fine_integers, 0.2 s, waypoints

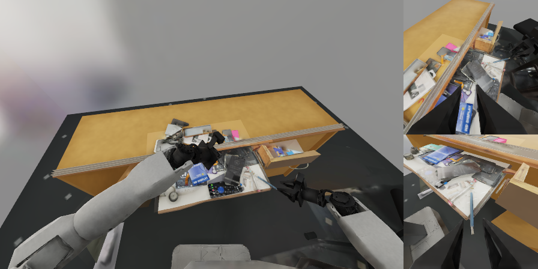R 394 -322 46, 51 64 -58, 78 -63 -1, 37. L 484 -11 197, 43 -64 -64, -83 -56 0, 29. Base. Camera 160 59 727, 63 0 -77, 0 -100 0
39350,-32229,4627,-22402,-10582,-11526,3680,48382,-1110,19656,22281,-11910,10504,2919,0,0,0

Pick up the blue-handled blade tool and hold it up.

39351,-32229,4627,-22391,-10589,-11505,3780,48429,-4596,19640,20864,-13781,9477,2895,-29,-66,6
